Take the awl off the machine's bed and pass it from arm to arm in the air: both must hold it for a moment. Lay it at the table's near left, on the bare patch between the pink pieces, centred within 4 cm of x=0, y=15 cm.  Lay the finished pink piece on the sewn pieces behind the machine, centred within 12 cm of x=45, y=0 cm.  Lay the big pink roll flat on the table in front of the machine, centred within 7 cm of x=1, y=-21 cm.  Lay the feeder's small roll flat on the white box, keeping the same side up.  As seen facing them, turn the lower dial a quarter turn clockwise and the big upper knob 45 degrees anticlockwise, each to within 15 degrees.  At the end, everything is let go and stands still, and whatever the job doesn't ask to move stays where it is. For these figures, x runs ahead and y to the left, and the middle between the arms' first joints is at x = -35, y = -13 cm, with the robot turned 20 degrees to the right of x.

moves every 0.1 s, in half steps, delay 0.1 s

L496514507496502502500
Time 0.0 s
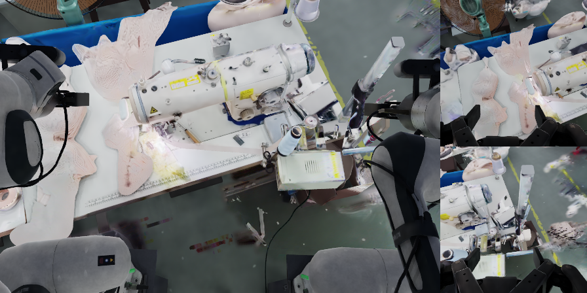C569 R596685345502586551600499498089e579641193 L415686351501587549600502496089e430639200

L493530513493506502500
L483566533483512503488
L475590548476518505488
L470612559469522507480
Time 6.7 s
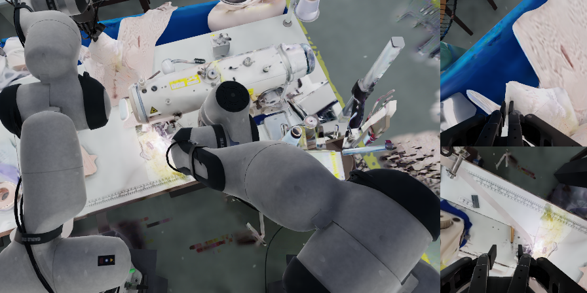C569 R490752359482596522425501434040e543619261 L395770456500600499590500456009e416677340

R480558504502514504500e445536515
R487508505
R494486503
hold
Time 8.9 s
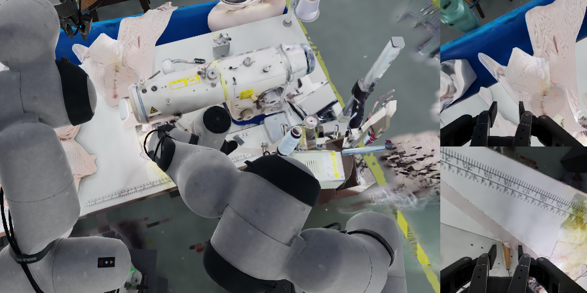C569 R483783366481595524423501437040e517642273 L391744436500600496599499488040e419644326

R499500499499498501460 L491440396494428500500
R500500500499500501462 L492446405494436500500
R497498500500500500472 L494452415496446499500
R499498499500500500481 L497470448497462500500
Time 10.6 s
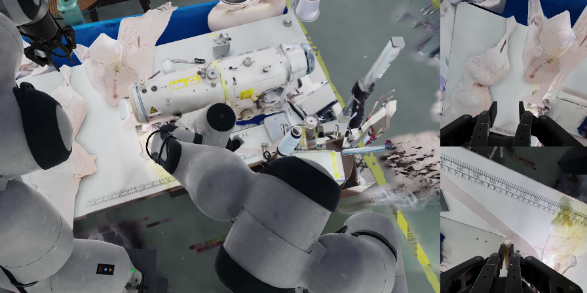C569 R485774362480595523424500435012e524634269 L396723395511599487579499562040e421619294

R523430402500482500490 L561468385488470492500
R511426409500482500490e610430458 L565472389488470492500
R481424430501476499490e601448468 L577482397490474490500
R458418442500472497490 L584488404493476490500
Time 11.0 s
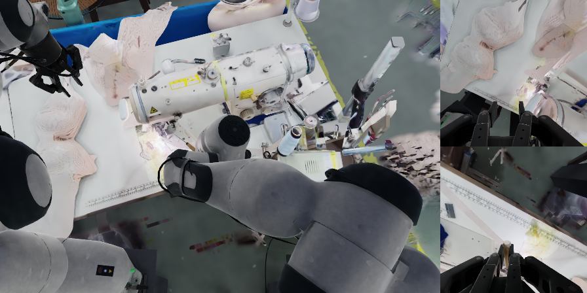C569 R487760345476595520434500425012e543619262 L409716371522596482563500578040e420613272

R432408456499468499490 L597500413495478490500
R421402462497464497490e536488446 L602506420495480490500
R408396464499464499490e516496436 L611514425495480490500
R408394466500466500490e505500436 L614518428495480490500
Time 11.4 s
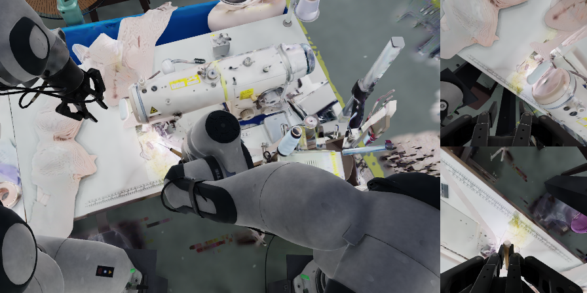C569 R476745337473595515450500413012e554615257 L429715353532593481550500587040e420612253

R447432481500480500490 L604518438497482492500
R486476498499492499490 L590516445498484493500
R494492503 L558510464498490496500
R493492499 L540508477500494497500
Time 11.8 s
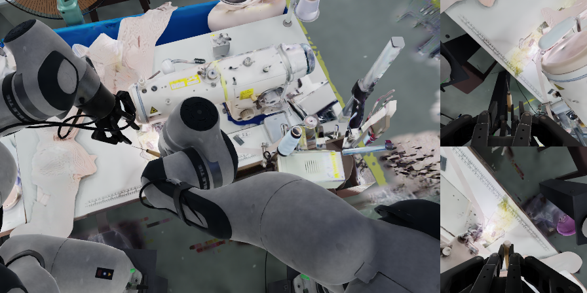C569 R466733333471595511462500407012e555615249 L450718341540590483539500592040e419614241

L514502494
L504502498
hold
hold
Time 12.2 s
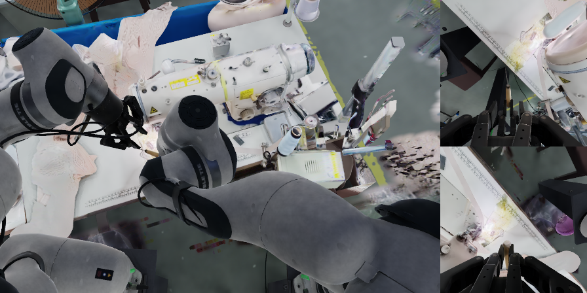C569 R465733333471595511463499407012e555615249 L453719339541589483537500593040e419615238

hold
hold
hold
hold
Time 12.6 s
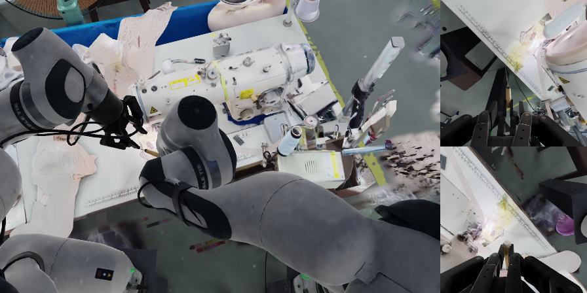C569 R465733333471595511463500407012e555615249 L453719339541590483537500593040e419615238

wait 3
L503510497
L507520496
L517540491
L525554491
L527554492
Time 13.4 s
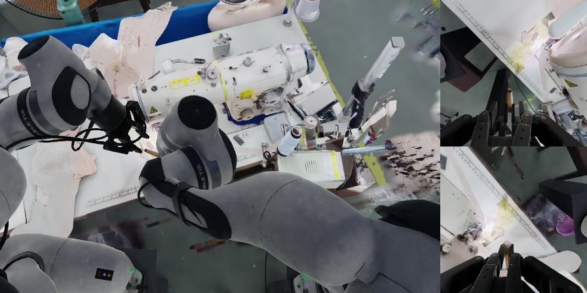C569 R465733333471595511463500407012e555615249 L455724337541590483537500593040e419615239

L524544495
L515524498
L510518498
L504508501
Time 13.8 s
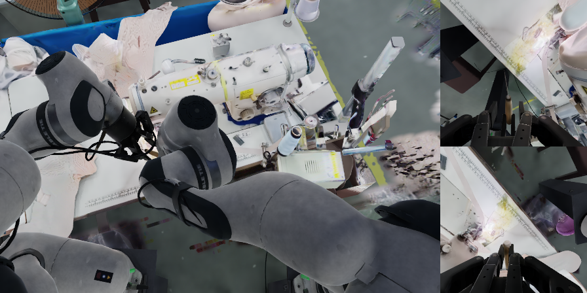C569 R465733333472595511463500407012e555615249 L458732336540590483537500593040e420614242

L506502503
L506500503500500500460
L504502501500500500460
L504502501500500500463
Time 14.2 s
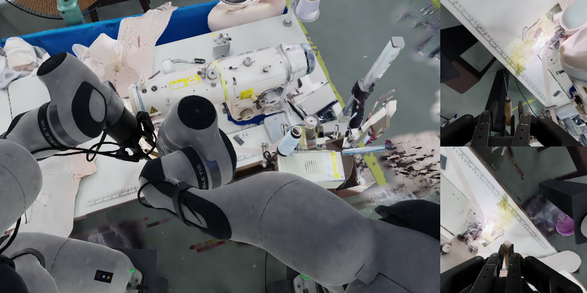C569 R465733333472595511463500407012e555615249 L458733336540590484537500593032e420614243

L501502501499500499473
L501500501499500499483
L501500501500500500490
L501500501500500500490
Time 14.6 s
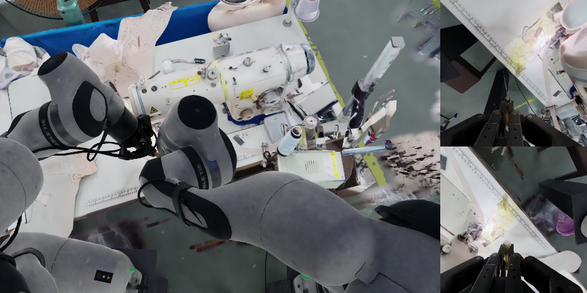C569 R465733333472595511462500407012e555615249 L459733336541590483537501593010e420613243

L500500500500500500490
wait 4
R500500500500500500533
R500500500500500500533
R500500500500500500532
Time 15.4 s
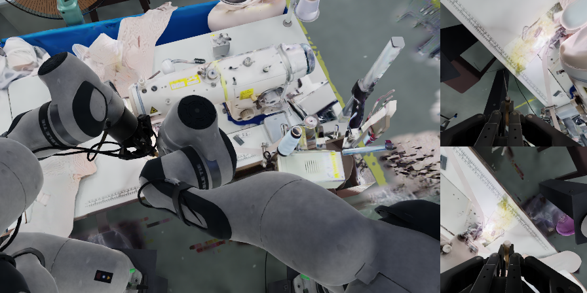C569 R465733333472595511463500407017e555615249 L459733336541590483537501593010e420613243

R501500501500500500523
R507494501500500500516
R511486500500500500507
R521470492500500500507 L487506496
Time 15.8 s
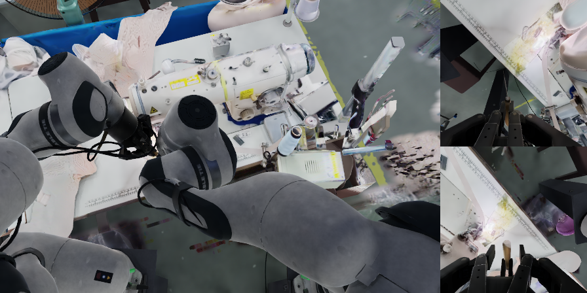C569 R466732333471595511462500407046e555615247 L459733336541590483537500593010e420613243

R528460485500500500506 L473514491
R532456483500498500511 L434532480
R532460486500498500506 L408544472
R524472492500500500506 L393560466
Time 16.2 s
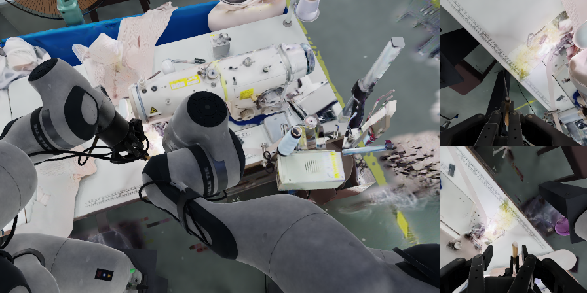C569 R471724331472595511463500407056e557617236 L450738333541590483537501593010e420613243

R515482495 L397568464503498500490
R504496496 L407586465501480499491
R504500498 L417594466501464499491
L428604466501462499491
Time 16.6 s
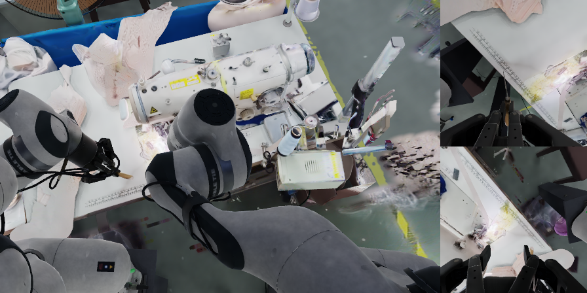C569 R473721330472595512463500407060e558618231 L430753326543589488527501596010e419613248

L432606467501462499491
L450596478500472500491
L468582487500484500491
L493560504
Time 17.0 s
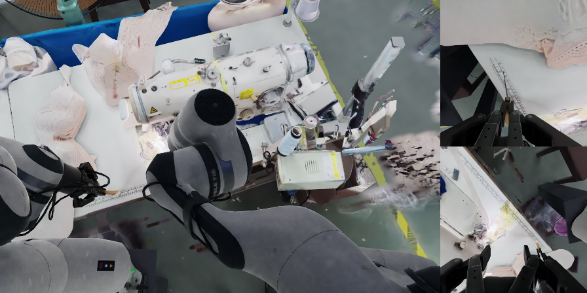C569 R473721330472595512463500407060e558618231 L417773319545589498503501600010e417612268

L495550506
L500530506
L503516503
L501506501
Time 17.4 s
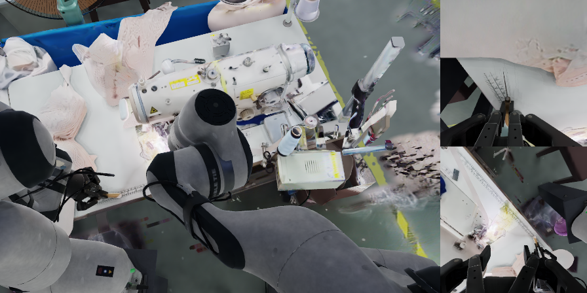C569 R473721330472595511463500407060e558618231 L416782319545589498501501600010e419616286

hold
hold
hold
hold
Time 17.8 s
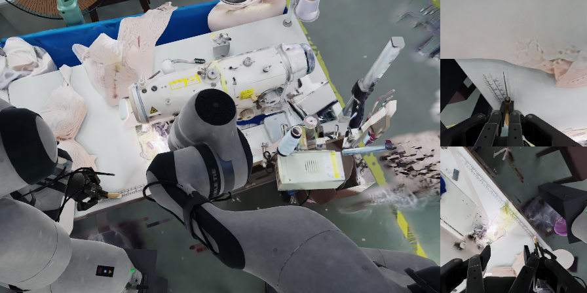C569 R473721330472595511463500407060e558618231 L416783319545589499501501600010e419616288

L500500500501500499521
L500498500501500499521
L500498500500500500520
L500500500500500500511
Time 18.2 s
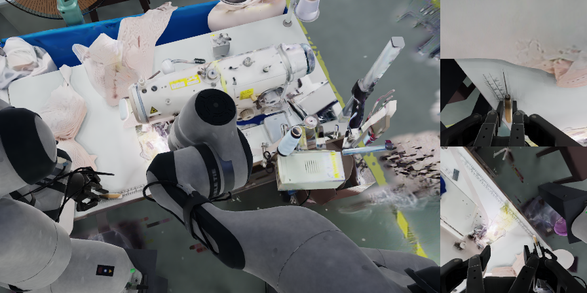C569 R473721330472595511463500407060e558618231 L417783319546589499501500600023e419616287

L497492500
L492484500
L483462501
L476446499
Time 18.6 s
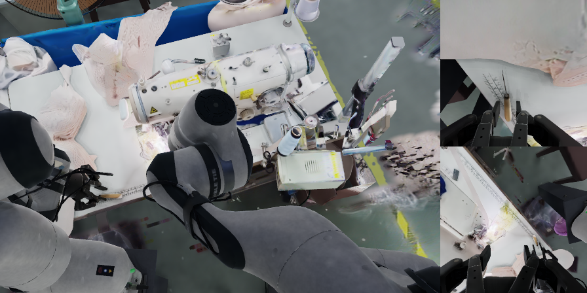C569 R473721330472595511463500407060e558618231 L415781320545589499501500600030e418615283

L470424505
L466412510
L471412514
L474420514
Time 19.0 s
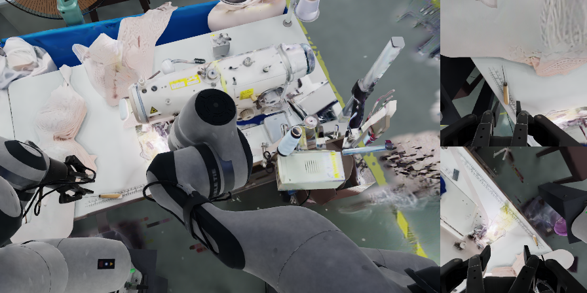C569 R473721330472595511463500407060e558618231 L409765322546589500501499600030e415612261

L485448510
L489466506
L497488500
L499494499
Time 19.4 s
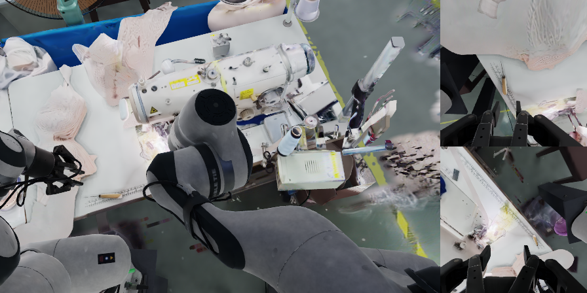C569 R473721330472595511463500407060e558618231 L406755325546589499501500600030e417613250

hold
hold
hold
hold
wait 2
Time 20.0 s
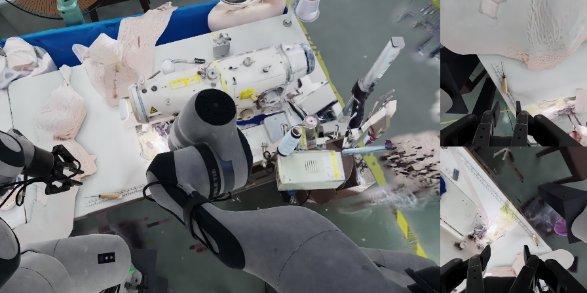C569 R473721330472595511463500407060e558618231 L406755324546589499501500600030e417613249

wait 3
R503500506e497500500
R516496518500506500500e491504495
R534494537499512499500e478510488
R550492552498518496500e465516484
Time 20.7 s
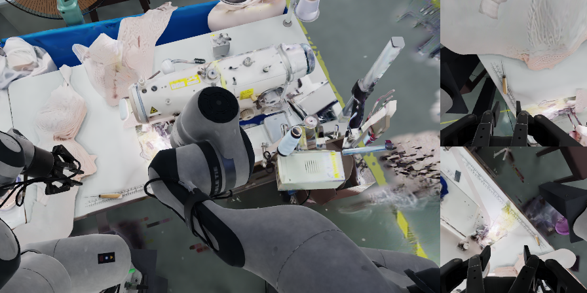C569 R476720332472595512460500408060e557619230 L406755324546589499501500600030e417613249

R563492564500522494500e453522483
R576492571500526494500e440530485
R592496575497530494500e426536488
R603500577496532493500e415544500
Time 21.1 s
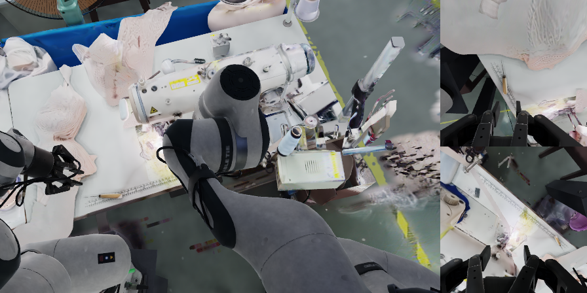C569 R491719346478596516444501417060e547623228 L406755324546589499501500600030e417613249

R612506577496534493500e406550516
R620514571494536492500e402556529
R627522564494536492500e401562544
R629528558491536492500e403566563
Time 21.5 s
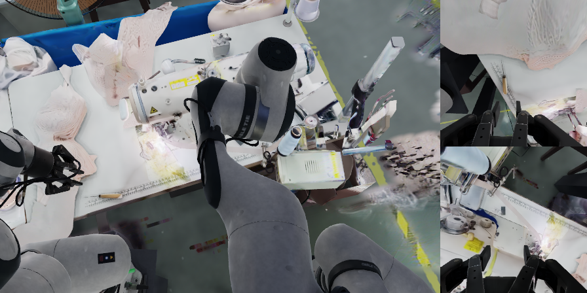C569 R516720361487598517424502435060e529634231 L406755324546589499501500600030e417613249

R632534549490536493500e412568579
R632538541488536495500e423568592
R628540532488534495500e437568597
R620540521487532496500e451566599
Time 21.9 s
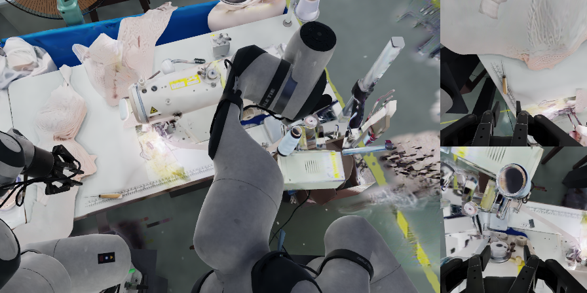C569 R545727370496599512409501458060e512647247 L406755324546589499501500600030e417613249

R609540515489528498500e464560595
R597538508490524499500e476554584
R578532502493520499500e487542570
R554522498493516499500e493532548
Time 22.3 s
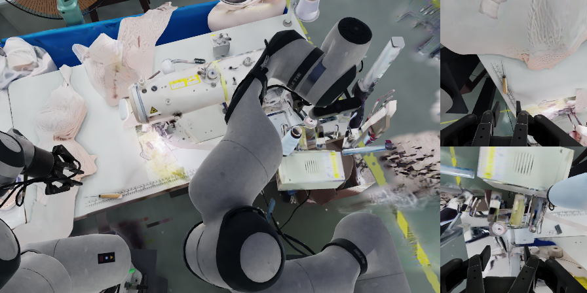C569 R567735372499600505403500477060e505658265 L406755324546589499501500600030e417613249

R528512499496508499500e497518527
R510506501e500506511
hold
hold
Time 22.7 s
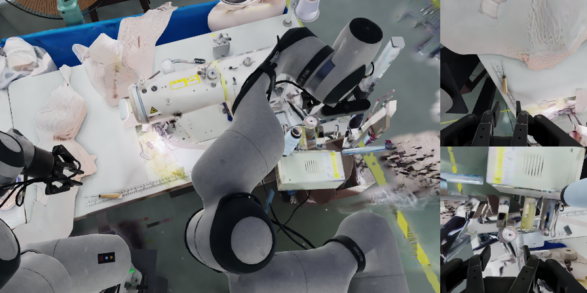C569 R573737372500600503402500482060e504662271 L406755324546589499501500600030e417613249

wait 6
R500508500
R500516500
R500538500
R500554500
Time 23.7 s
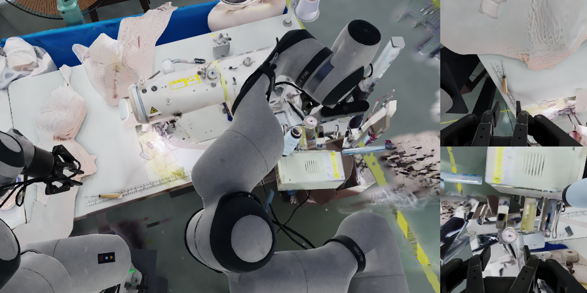C569 R573740372500600503402500483060e504662271 L406755324546589499501500600030e417613249

R501562499
R503558500
R501546501
R503538503
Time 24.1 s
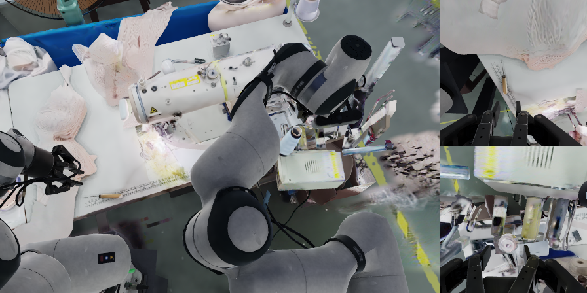C569 R573752371500600502402500483060e504665273 L406755324546589499501500600030e417613249

R501524501
R501516501
R501506501
hold
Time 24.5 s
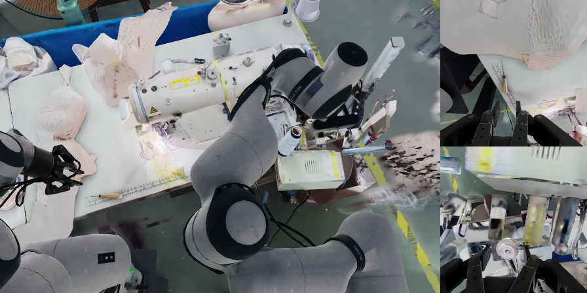C569 R573756371500600503402500483060e503666274 L406755324546589499501500600030e417613249

R501500501500500500460
R500500500500500500460
R500500500500500500460
R500500500500500500460
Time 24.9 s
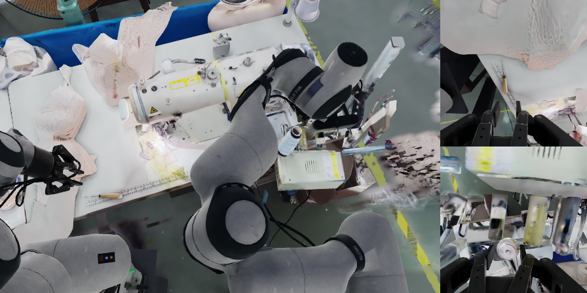C569 R573756371500600503402500483043e503667274 L406755324546589499501500600030e417613249

R501502499500500500461
R500502500500500500468
R500502500500500500468
R500502500500500500468
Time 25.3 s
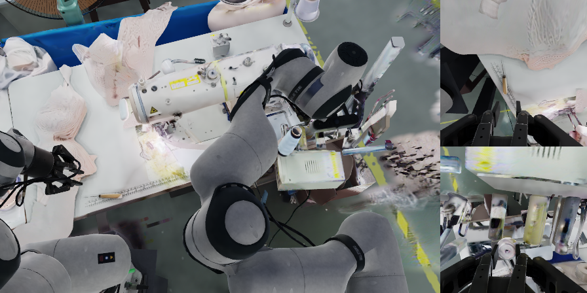C569 R573756372500600503402500483032e503667274 L406755324546589499501500600030e417613249

R500496500
R499488501
R495472506
R492460509500498500490
R471466522500470500490
R453478533500444500490
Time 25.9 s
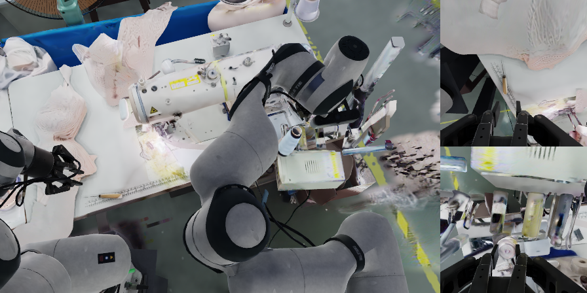C569 R571752373499600503403500477032e503666274 L406755324546589499501500600030e417613249

R445498533500448500490
R450512524499458499490
R461538507499478499490
R462550500
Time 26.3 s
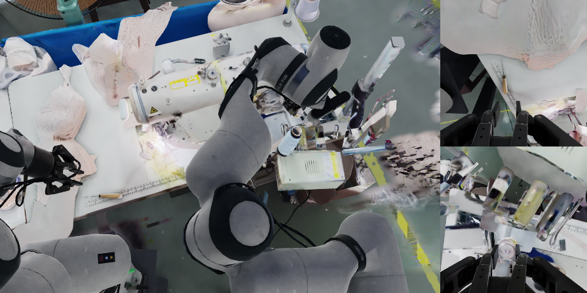C569 R561753379499600502416500446032e504665273 L406755324546589499501500600030e417613249

R474558492
R481556494
R491552497
R496548499
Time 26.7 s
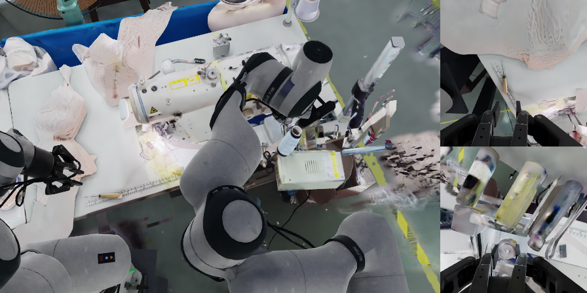C569 R555765377499600502416500445032e502669272 L406755324546589499501500600030e417613249

R496542502
R496538502
R496522504
R499510504
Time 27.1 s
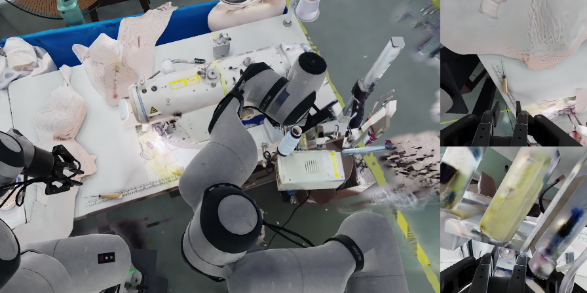C569 R555774376499600502416500446032e501672273 L406755324546589499501500600030e417613249

R499498504
hold
hold
hold
R499498501500500500514
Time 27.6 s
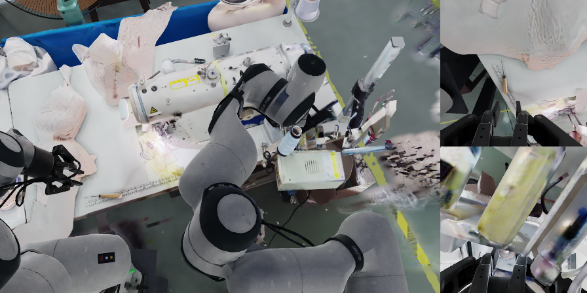C569 R555775377499600502416500446032e501673274 L406755324546589499501500600030e417613249

R499498501500500500514
R499498501500500500514
R500498500500500500509
R500488500
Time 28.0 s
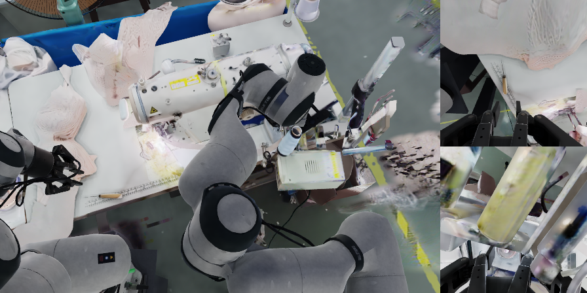C569 R555775377499600502416500445046e501673274 L406755324546589499501500600030e417613249

R503480500
R504456501
R506438500
R507414498499494501500
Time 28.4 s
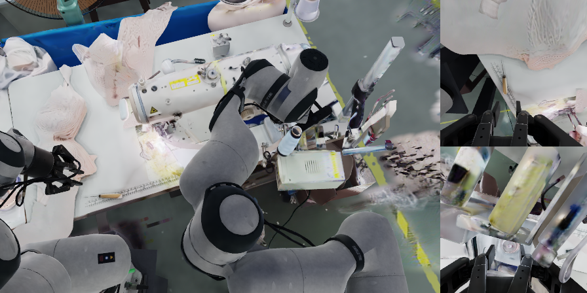C569 R556769378499600503416501445046e502670273 L406755324546589499501500600030e417613249

R507404496499490501500
R507398490501476499500
R504398487504462498500
R498426485510434495500
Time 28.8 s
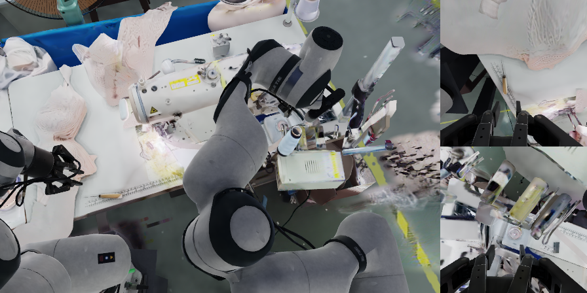C569 R557749378499600504424502435046e504663270 L406755324546589499501500600030e417613249

R498456487517412494500
R501476490521406492508
R497476492522404494508
R491474495521404495509
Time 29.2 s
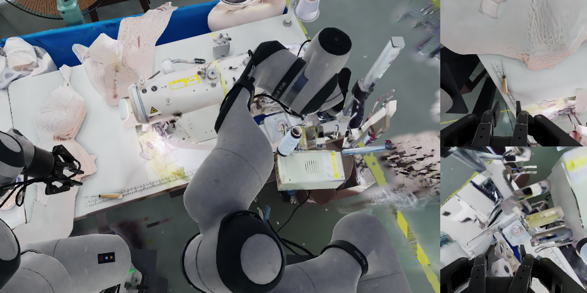C569 R557739376499599515480514403051e506657260 L406755324546589499501500600030e417613249

R493480499521404495500
R490486502525406493500
R489490503530414495500
R493494499521446498500
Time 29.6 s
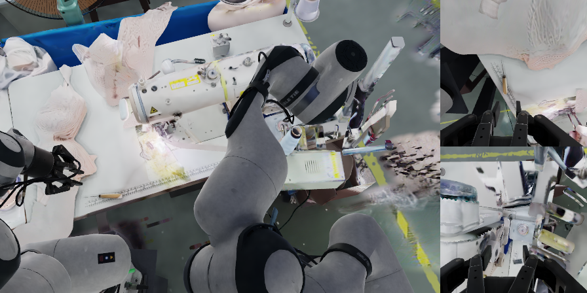C569 R555735377489596527547529416057e509649254 L406755324546589499501500600030e417613249

R492498500524448498500
R490498505518458495500
R490500505523452499500
R493498502517460497500
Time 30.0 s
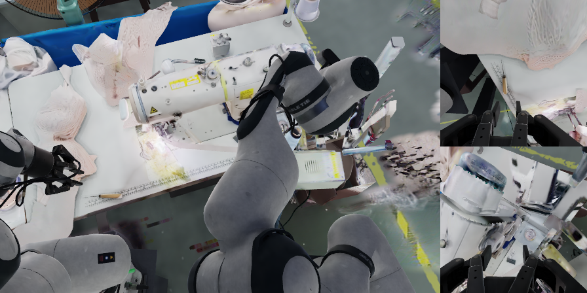C569 R553735378480592535574537444057e513645252 L406755324546589499501500600030e417613249

R490498507523450499500
R493502504517458497500
R488502508523450499500
R493502504518458498500
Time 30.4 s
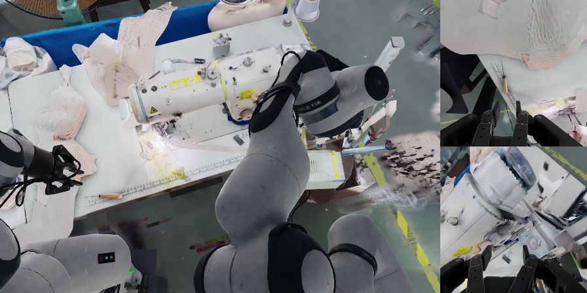C569 R552735379470587539589541478057e516640254 L406755324546589499501500600030e417613249

R489502506521454501500
R489502506525440496500
R489500509521450498500
R497500509513470498500
